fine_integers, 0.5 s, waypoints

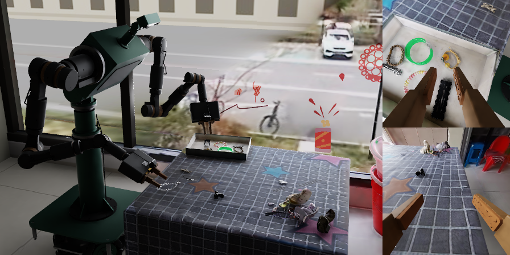R 407 -377 101, 88 3 -47, 4 -100 1, 61. L 405 196 94, 31 -50 -81, -86 -52 -1, 20. Camera 1005 -1675 832, -32 88 -34, 94 34 0
40687,-37698,10114,-26826,-642,-16150,6132,40522,19588,9369,23777,-13518,7879,2033

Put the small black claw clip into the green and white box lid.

50683,-28576,6721,-27589,-2236,-13436,5966,41408,35043,11672,26513,-8783,9440,2008
